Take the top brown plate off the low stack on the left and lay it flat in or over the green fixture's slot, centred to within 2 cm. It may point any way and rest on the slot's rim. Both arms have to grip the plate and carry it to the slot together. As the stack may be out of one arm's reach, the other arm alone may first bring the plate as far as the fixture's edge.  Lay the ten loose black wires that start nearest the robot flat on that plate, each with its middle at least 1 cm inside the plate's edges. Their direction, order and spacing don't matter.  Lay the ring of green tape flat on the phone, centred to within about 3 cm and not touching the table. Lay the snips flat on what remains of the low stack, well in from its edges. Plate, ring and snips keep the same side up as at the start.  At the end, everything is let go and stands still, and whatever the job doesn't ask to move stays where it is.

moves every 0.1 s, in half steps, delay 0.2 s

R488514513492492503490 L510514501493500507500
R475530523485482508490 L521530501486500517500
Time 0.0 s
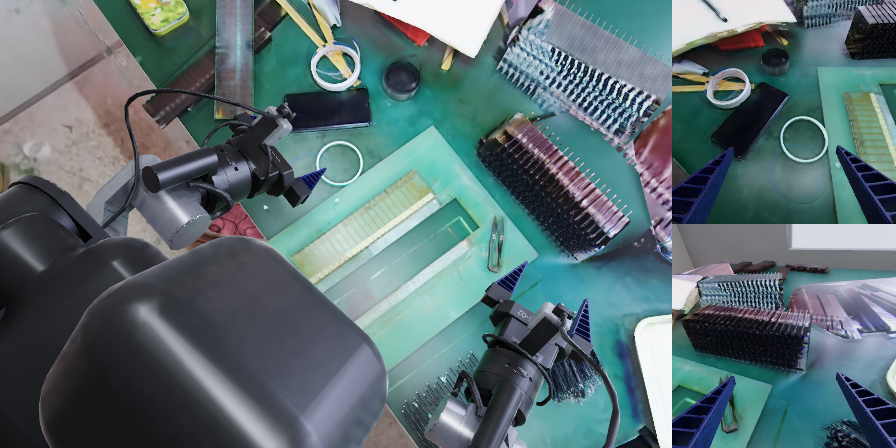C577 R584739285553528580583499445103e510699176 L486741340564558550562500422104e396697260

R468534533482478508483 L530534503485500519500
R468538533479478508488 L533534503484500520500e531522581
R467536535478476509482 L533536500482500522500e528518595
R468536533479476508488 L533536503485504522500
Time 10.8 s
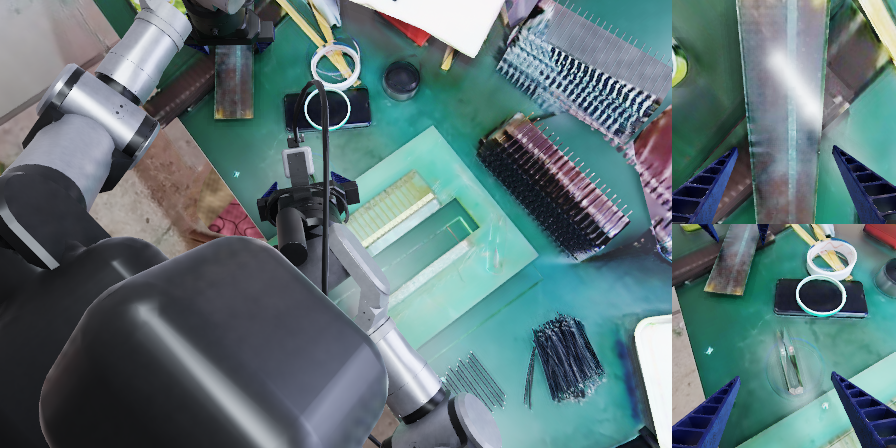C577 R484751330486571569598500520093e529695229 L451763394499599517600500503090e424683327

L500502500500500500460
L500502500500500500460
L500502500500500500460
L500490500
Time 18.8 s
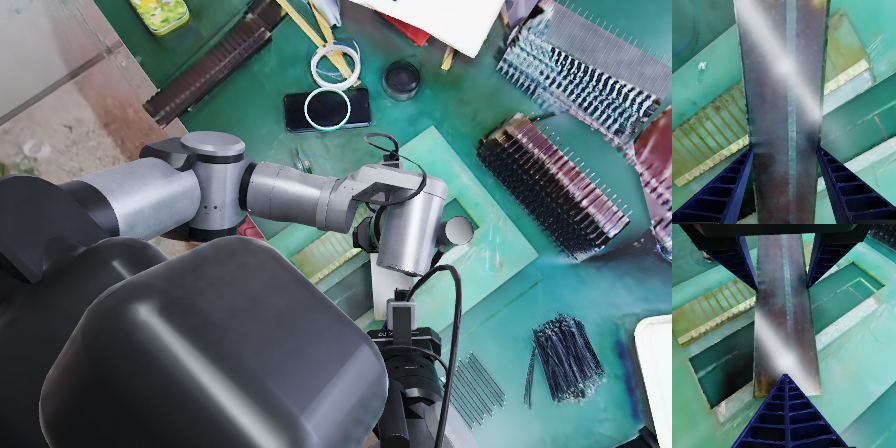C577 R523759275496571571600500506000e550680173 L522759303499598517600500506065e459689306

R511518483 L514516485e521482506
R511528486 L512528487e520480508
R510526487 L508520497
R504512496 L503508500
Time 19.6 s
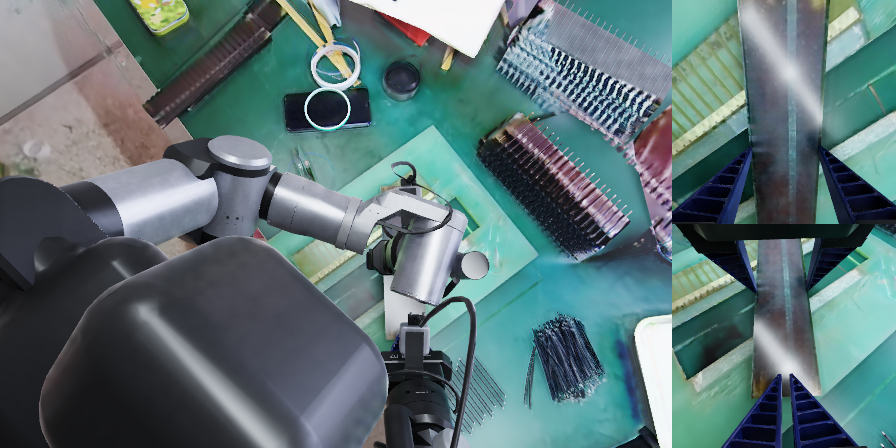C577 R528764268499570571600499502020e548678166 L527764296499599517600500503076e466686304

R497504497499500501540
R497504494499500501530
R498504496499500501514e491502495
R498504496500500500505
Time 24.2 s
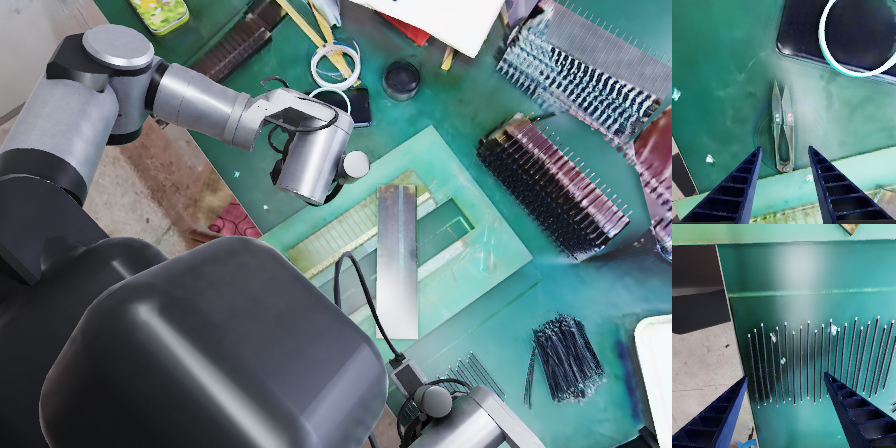C577 R538762231499600503581499558079e569661185 L486761333491597524594500535049e431674334

R500502494 L497500506
R501502496
hold
hold
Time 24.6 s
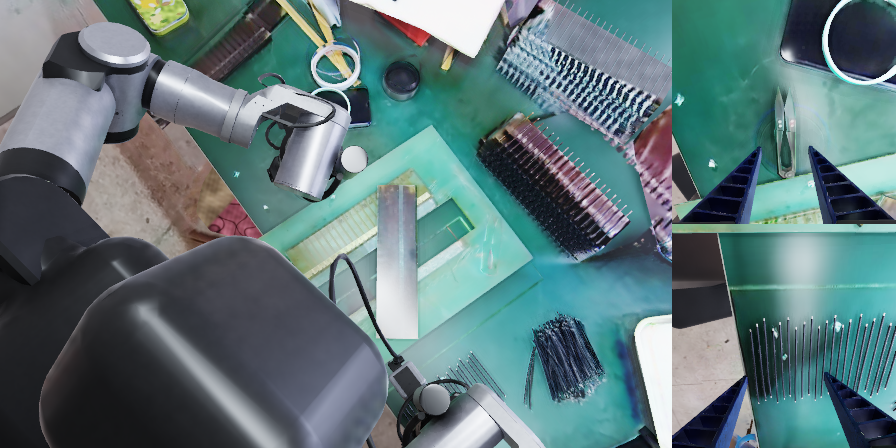C577 R539763230500600500580500560079e569662185 L485761335490597524593500536049e430674334

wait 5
R497504500 L500508500501498499500
R494508500500502500500 L499516499
R494508500 L497516497
R496508499 L500514497
R499510499 L501512499
R499506499 L500508497
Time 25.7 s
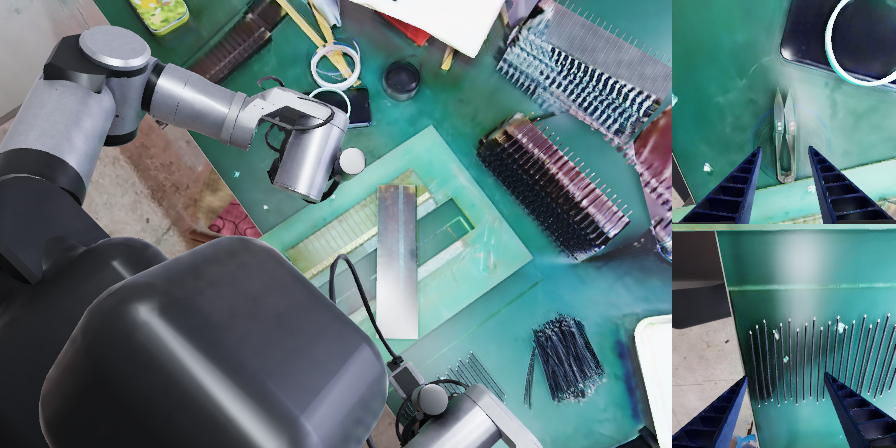C577 R538764230500600500580500559079e569662185 L485763335491597524593499537049e430675334

R499504499 L499506499
L500508497
L500508497
L500506497
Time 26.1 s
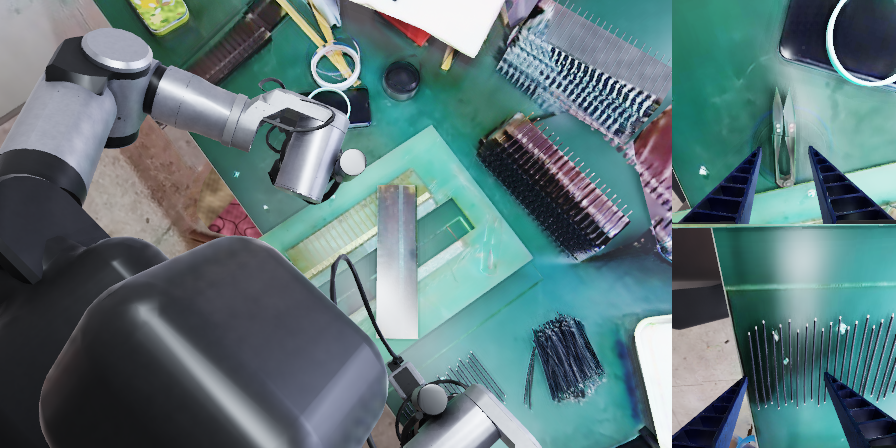C577 R538765229500600500581500559079e568663185 L485765335491597524593499537049e430675333

R499504501
R499506501
hold
hold
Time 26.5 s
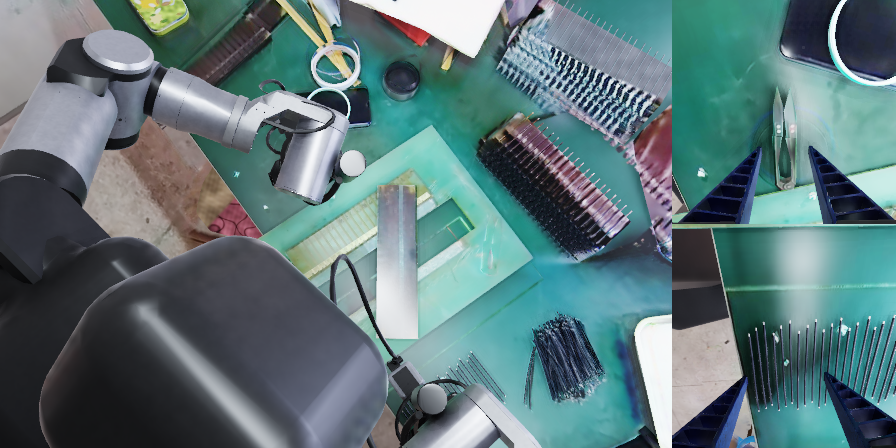C577 R538765230500600500581500559079e568663186 L485765335491597524593499537049e430676333

hold
hold
hold
hold
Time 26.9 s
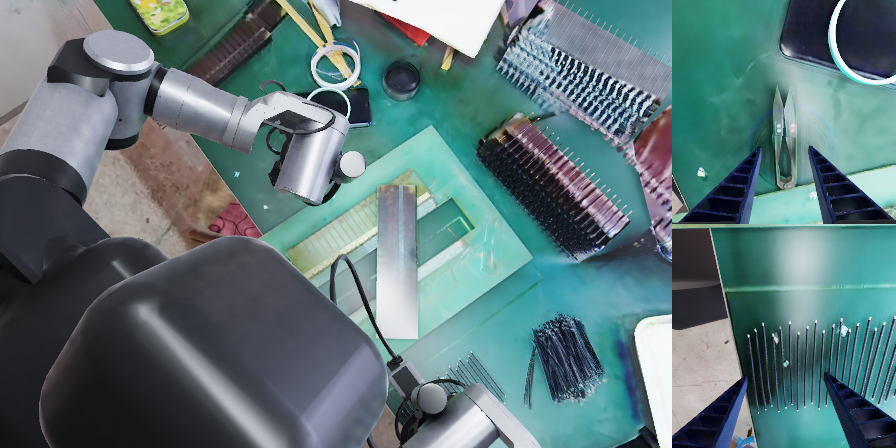C577 R538766230500600500581500559078e568664186 L485765335491597524593500537049e430676333

hold
R499500499500500500487
R499500499500500500487
R500500500500500500479
R501500501500500500486
R501500501500500500481
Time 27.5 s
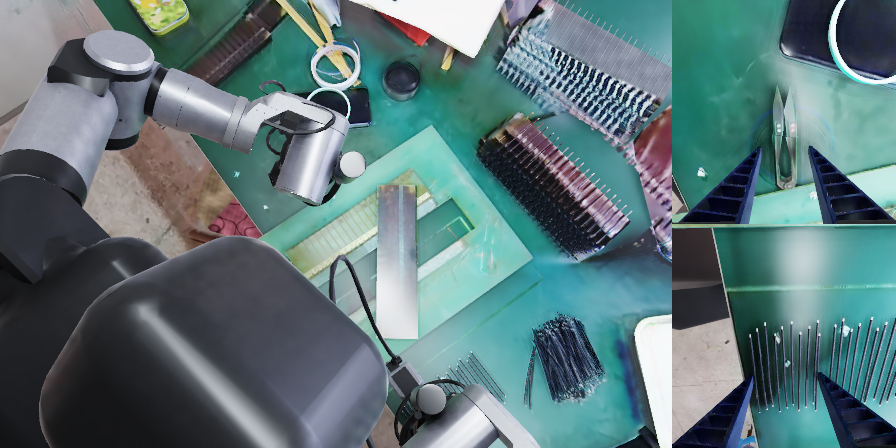C577 R538766229500600500580500559063e568664186 L485765335491597524593500537049e430676333

R501500501500500500487
R501500501500500500483
R501500501500500500489
R503500500500500500487 L500500500500500500487
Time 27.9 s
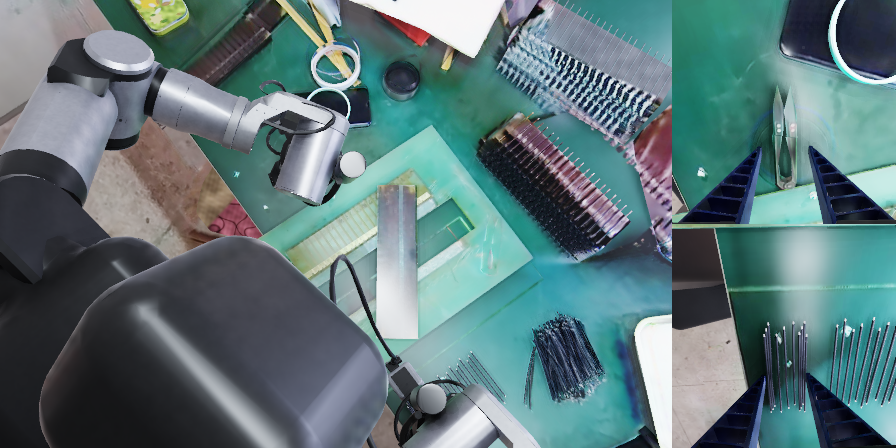C577 R538766229499600500581500559040e568664186 L485765335491597524593500537049e430676333

R503500500500500500492 L500500500500500500487
R503500500499500499490 L500500500500500500481
R503500500499500499493 L500500500500500500487
R501500501500500500492 L500500500500500500479
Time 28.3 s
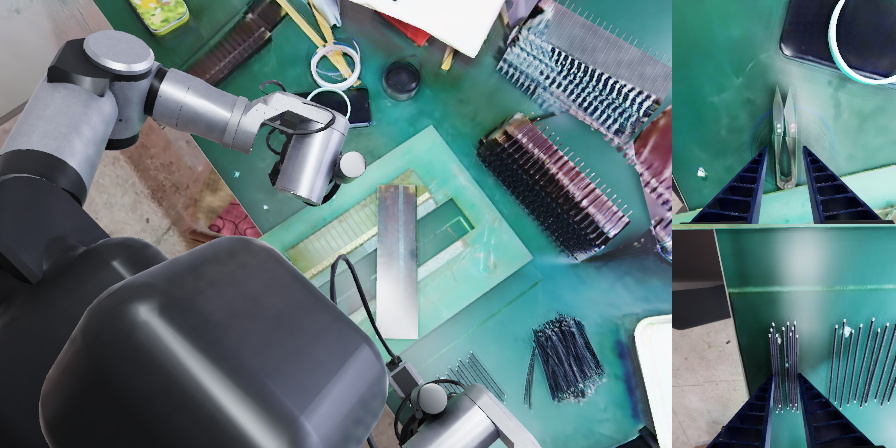C577 R538766229499600500580501559025e568664186 L485765335491597524593500537034e430676333

R503500500500502500495 L500500500500500500485
R500500500500500500495 L500500500500500500488
L500500500500500500488
R501492501 L500490500500500500488
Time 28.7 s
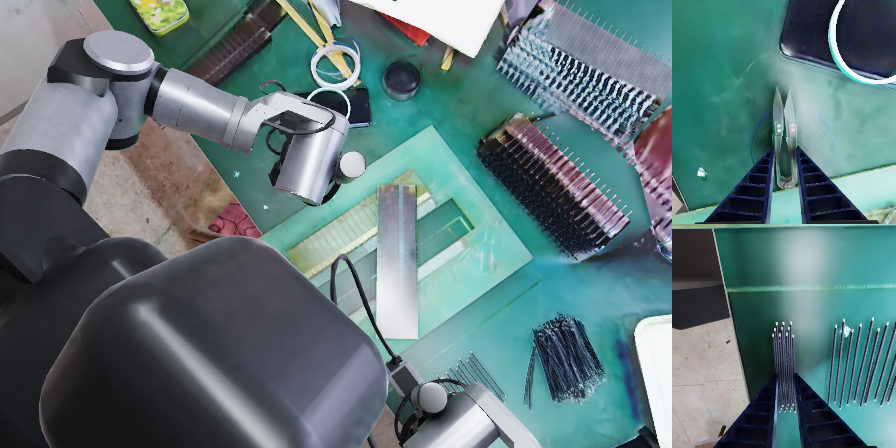C577 R538766229499600500581501559019e568664186 L485765335491597524593500537023e430676333

R500484500500500500506 L500480500
R500468500 L501460501
R499458501 L504446504
R499472504 L506464503
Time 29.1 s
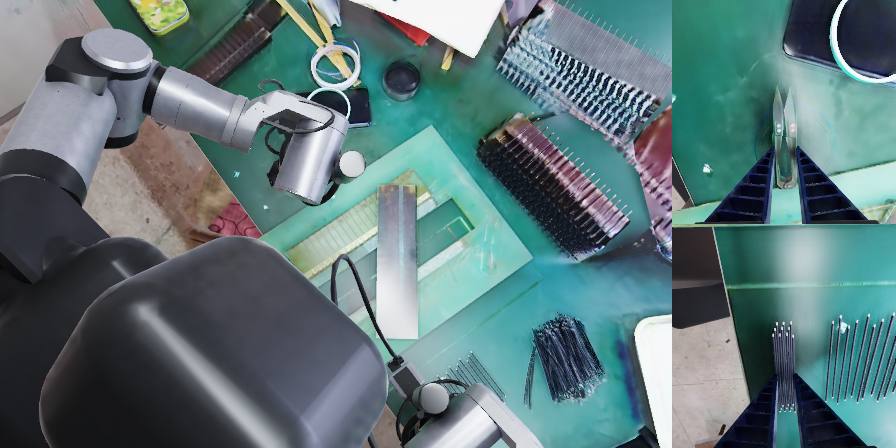C577 R538764229500600500581501559018e569662185 L484763334490597524593500537023e430675334

R496490504 L504488501
R496496502
R496498502
R496498502
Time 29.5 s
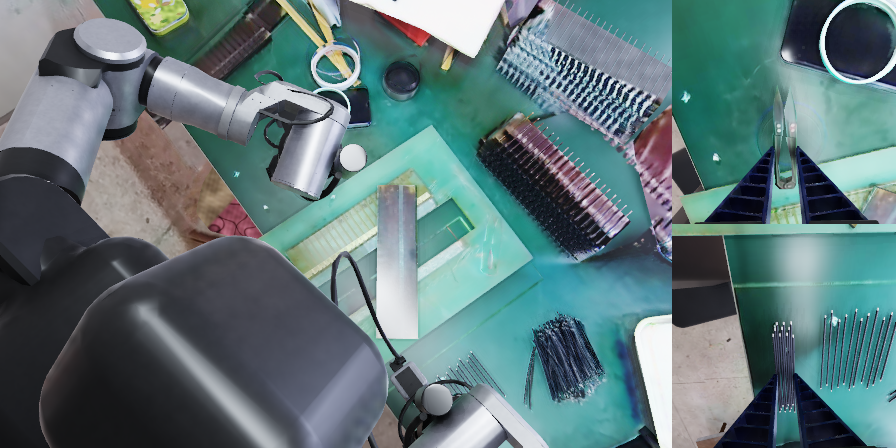C577 R539760229500600500581500559018e570660185 L485758334491597524593500536023e430673335

R497498500
hold
hold
hold
hold
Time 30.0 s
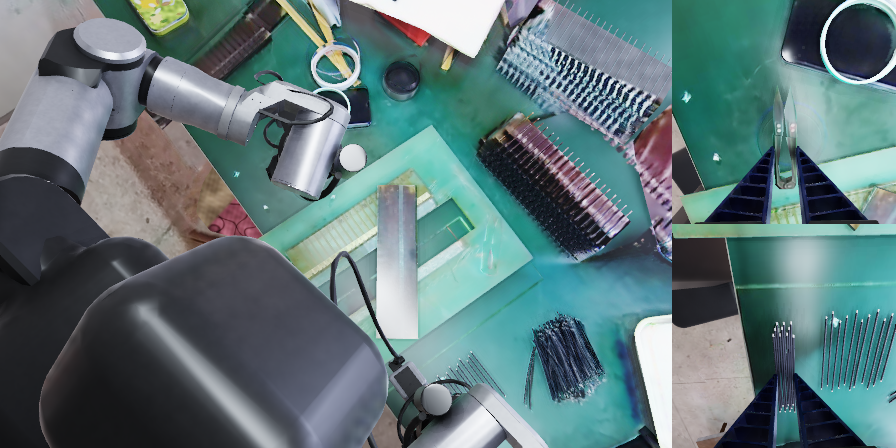C577 R538759229499600500581501559018e569661186 L485758334491597524593500537023e429672335

R494500524500508500500 L485496522500510500490
R487500548500514500500 L470494541500522500490
R488500565501516499500 L460496551500528500490
R489500567501518499500 L459498546499530501490
R488500568501518499500 L456500549499528501490
R488502565500518500500 L458500548500528500490
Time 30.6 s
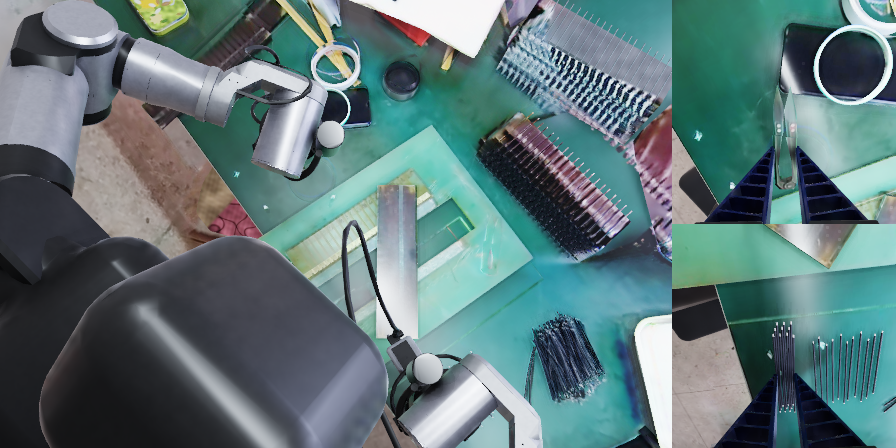C577 R535759239499600500586501551018e569666193 L479756343495597526598500520023e422667338

R486502567500518500500 L456500549500528500490
R488500568500520500500 L458502548499528501490
R486500567500518500500 L456504552500528500490
R489502567500518497500 L455504551500528500490e456480494
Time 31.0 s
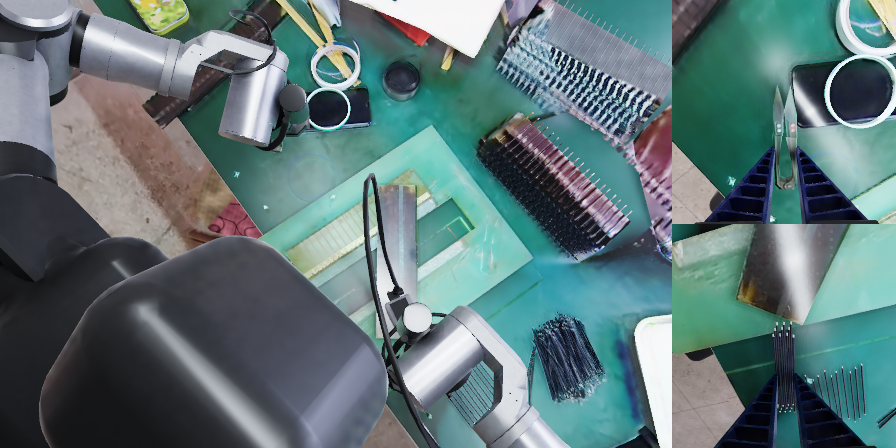C577 R532759253499600500592501538018e566672205 L471756354501597526600500498023e411660340

R488502565501520499500 L452506551500528503490e460482493
R488502565500520500500 L458506554500526500490
R488502565500518500500 L456504555500526500490
R486500567500518500500 L455504554501526501490
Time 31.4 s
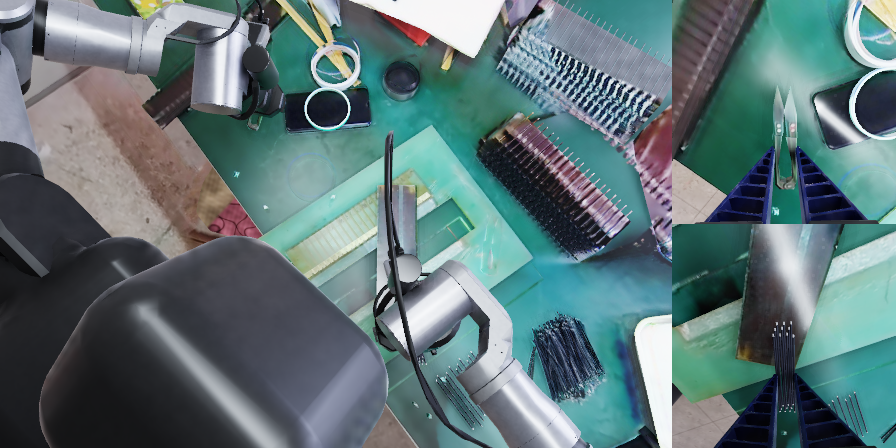C577 R529759266500600500597500525018e561676217 L463756364507597525597500475023e403654339

R488502565499520499500 L455506554501528501490
R488504565499522499500 L452506554500528500490
R490516551500516500500 L451506555500526500490
R495526537500510500500 L452506557501526501490
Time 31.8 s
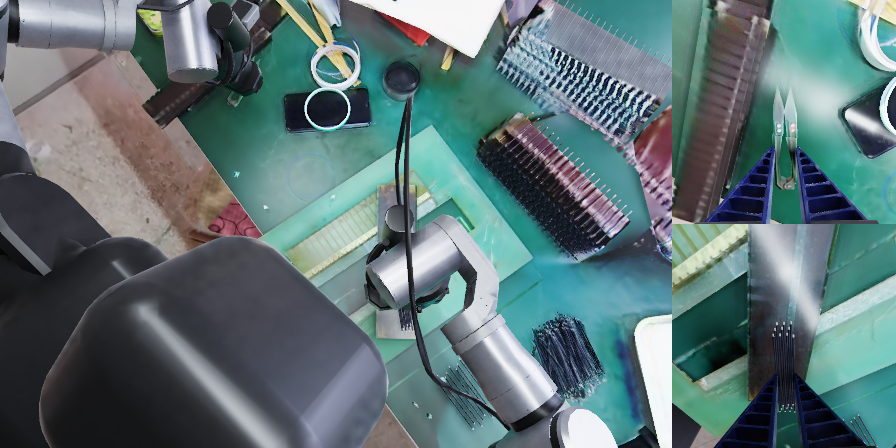C577 R525760280500600500599500511018e555678228 L455757375512597523589499454023e399650339

R501522517 L455508554501528501490
R502510504 L456510552501530501490
R501506499500500500514 L464520541501518501490
R500504500500498500514 L475530529
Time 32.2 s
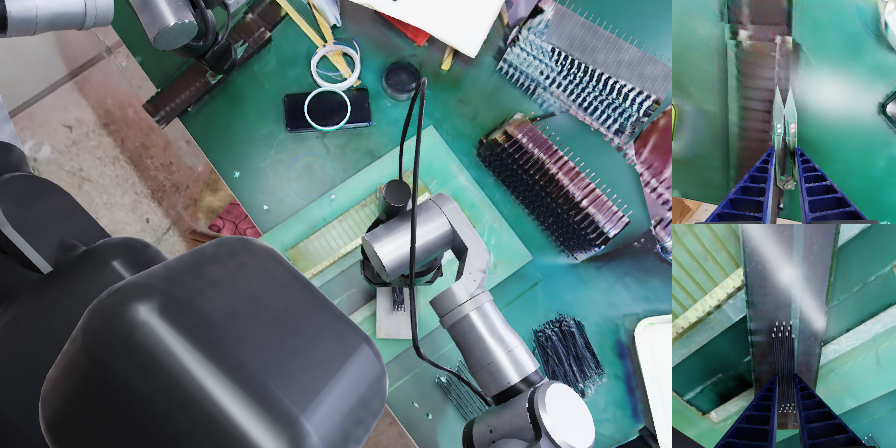C577 R524763287500600500600500505018e550679234 L446758385517597519576500435023e398649338

R500502500500498500508 L488524513
L495512506
R499488499 L499504501501502499520
R499474499 L500502500499502499520
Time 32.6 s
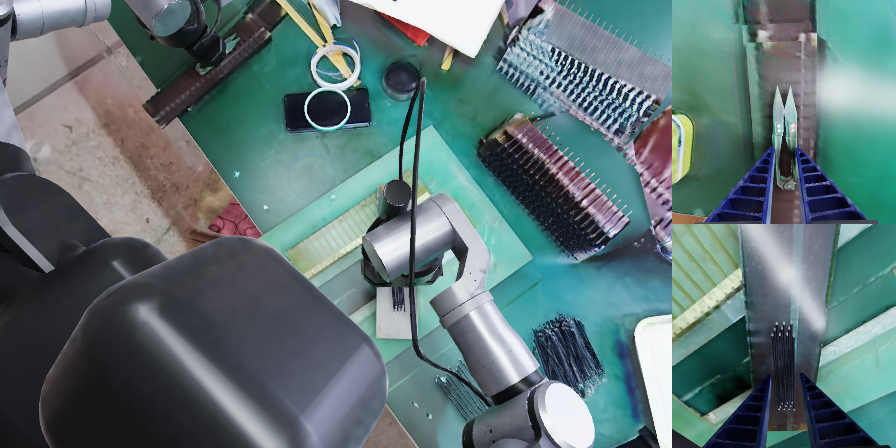C577 R524763287500600500600500505031e550679234 L442762390517597519573500431023e399653338

R501452501e520472508 L499500499500500500514
R501436501e526464511 L499498501
R503430503 L500484500
R499432504 L497472500
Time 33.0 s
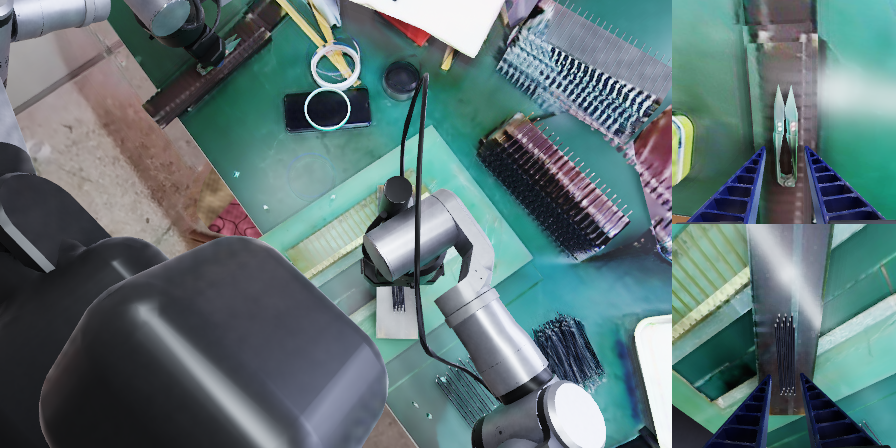C577 R524756286499600500600501505031e553676235 L442762390518597519572500431041e399652338

R500460506 L500458500
R502488504e510476510 L504454498
Re512476508 L504458501
R504498501 L503476500e491494497
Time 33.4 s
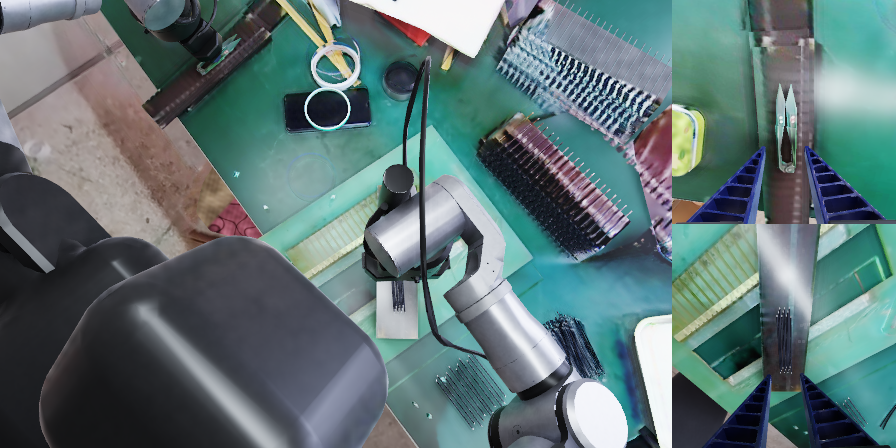C577 R524746287499600500600501505031e556671236 L442756390517597519572501431041e397649338

L503480500e493498496
L500482497
L497482500
Re507480507 L497486500
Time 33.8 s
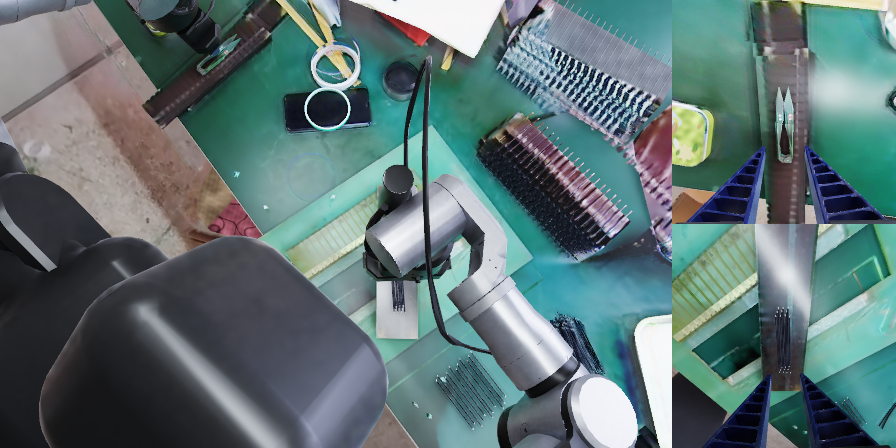C577 R524746287500600500600500505031e557668237 L442750390518596519572500431041e395645338

Re509478508 L500488500
R506498500 L501488499
L503486500
L501486501
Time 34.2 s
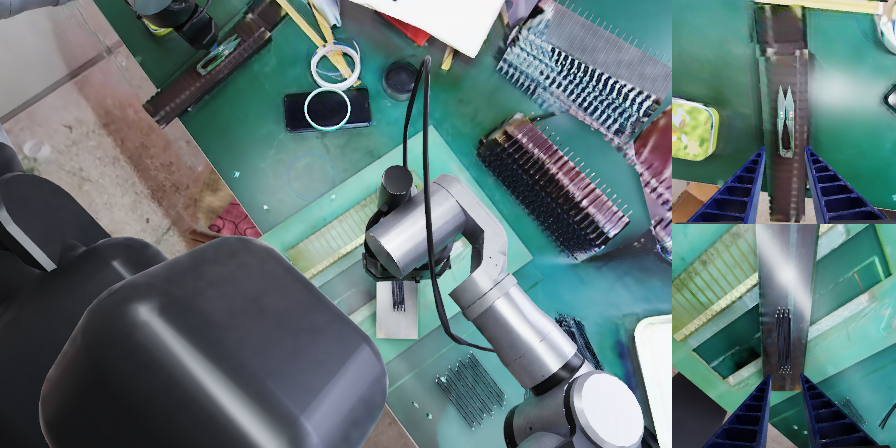C577 R524746287500600500600500506031e558666237 L442747390518597519572501431041e394643337

L501490501
L500496500
Re503488506
Re503488506
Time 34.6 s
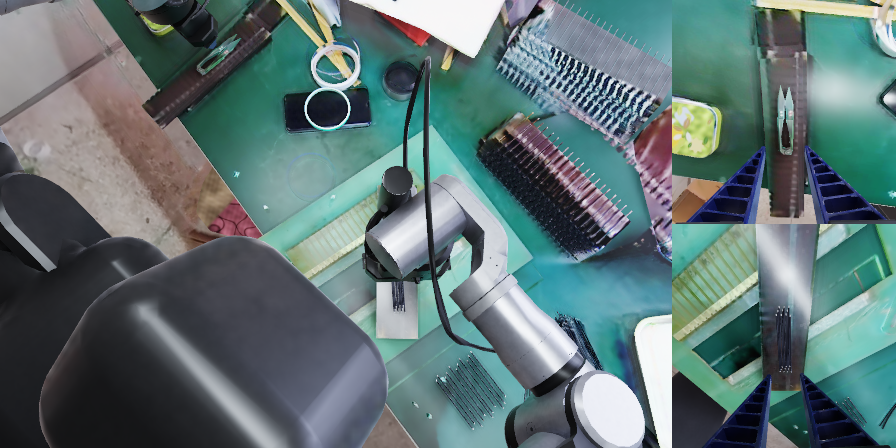C577 R524746287500600500600500506031e558666237 L442745390518597519572501431041e393642337

hold
hold
hold
hold
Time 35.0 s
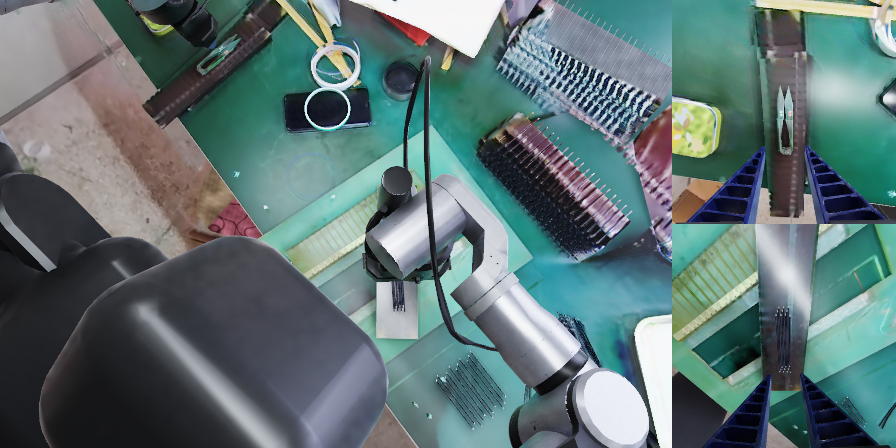C577 R524746287500600500600500506031e559665238 L442745390518597519572500431041e393642337

hold
hold
hold
hold
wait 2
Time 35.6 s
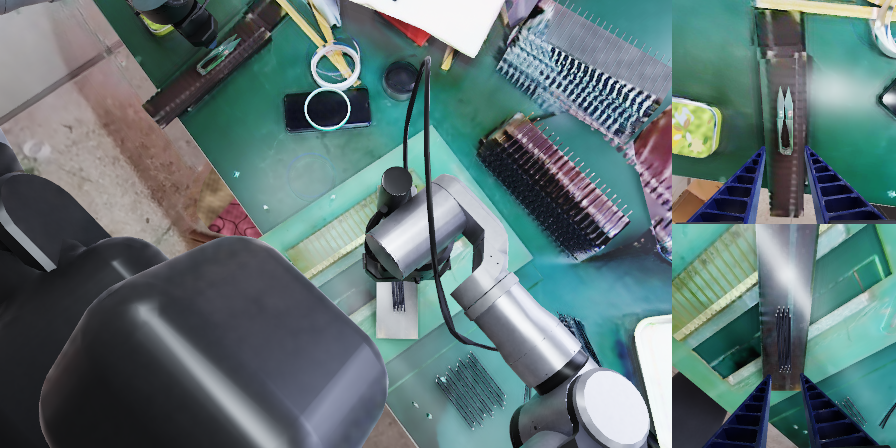C577 R524746287500600500600500506031e559665238 L442745390518597519572500431041e393642337

hold
hold
hold
hold
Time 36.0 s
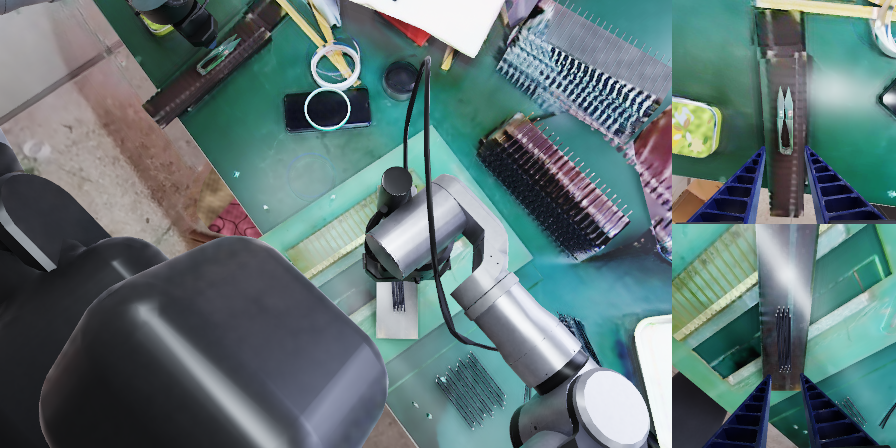C577 R524746287500600500600500506031e559665238 L442745390518597519572500431041e393642337

done
